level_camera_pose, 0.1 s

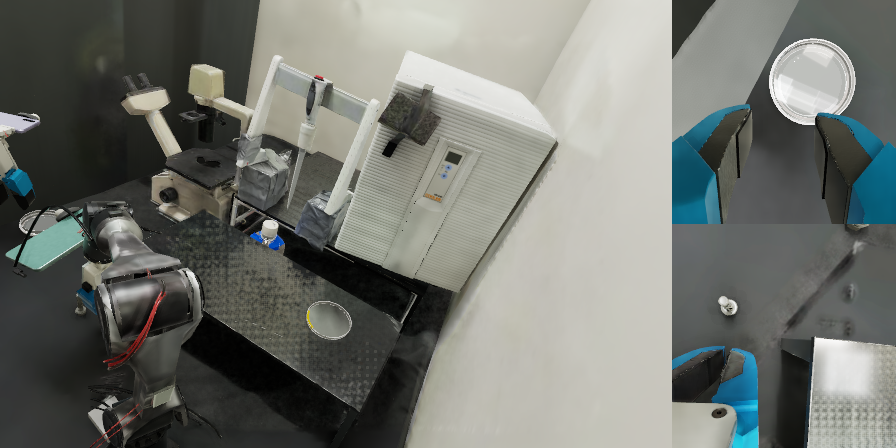R -318 718 576, -22 94 26, 41 -15 90, 5. L -636 685 813, -1 95 30, 100 1 -1, 44. Camera 782, 15 54 83, 96 -27 0
R420679394478594526541485590005 L341671453499595530600501499044

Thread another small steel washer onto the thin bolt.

R417675395471590532558490581006
